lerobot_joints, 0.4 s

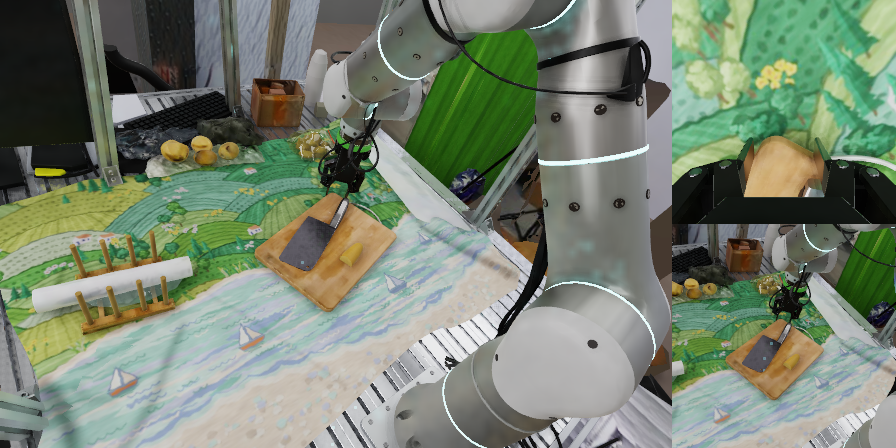R joints 3 -43 -14 99 13 49 23, 624 -204 20, 1 0 -100, -64 -77 0, 53. Camera 33 411 730, 48 -53 -70, -55 -80 23
{"j1.pos": 3.4, "j2.pos": -42.6, "j3.pos": -13.6, "j4.pos": 99.0, "j5.pos": 12.6, "j6.pos": 49.4, "j7.pos": 23.1, "grip.pos": 56}

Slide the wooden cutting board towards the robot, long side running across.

{"j1.pos": 4.0, "j2.pos": -40.6, "j3.pos": -14.7, "j4.pos": 103.5, "j5.pos": 13.5, "j6.pos": 51.0, "j7.pos": 25.6, "grip.pos": 56}
